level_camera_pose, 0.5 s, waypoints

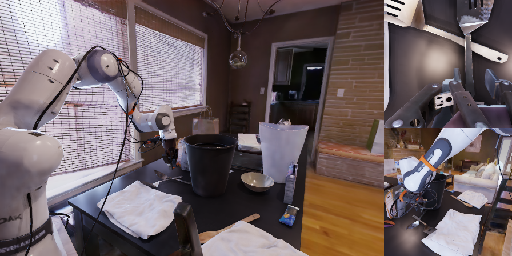R -106 432 994, 14 99 -9, 43 2 90, 37. Camera 524, 0 20 98, 100 -1 0
R474608499514599491543502590037

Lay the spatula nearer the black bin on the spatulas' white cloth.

R474616498514599494542500591038
